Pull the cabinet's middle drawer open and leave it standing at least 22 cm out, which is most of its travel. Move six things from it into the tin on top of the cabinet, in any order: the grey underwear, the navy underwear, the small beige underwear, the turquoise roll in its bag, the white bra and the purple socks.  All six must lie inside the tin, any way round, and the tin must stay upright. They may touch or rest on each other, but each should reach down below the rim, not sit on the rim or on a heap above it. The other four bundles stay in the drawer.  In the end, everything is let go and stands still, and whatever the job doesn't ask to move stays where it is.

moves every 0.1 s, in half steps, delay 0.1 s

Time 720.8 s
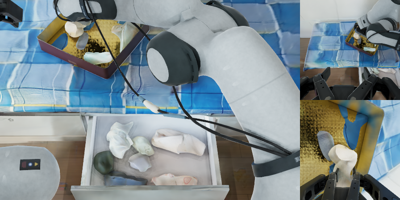C556 R436704478470592526411463528036e524618366 L417628391501588548600500498089e437580240

R497504508506500499521
R497504508506500499516
R504482500504500498508
R511462495
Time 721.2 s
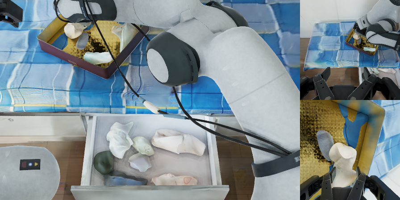C556 R436704478469592526411463527058e524618366 L417628391501588548600500498089e437580240

R522432478
R534408457502498498500
R541416428500496496500
R546434400499494494500
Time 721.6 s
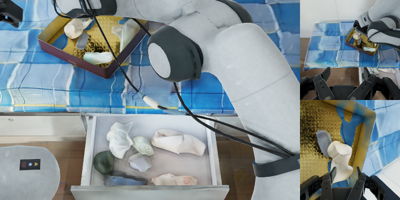C556 R436697478468591528412461526058e525612364 L417628391501588548600500498089e437580240

R548454382497492494500
R547476372497490492508
R547488368499490492508
R547494368499490492506
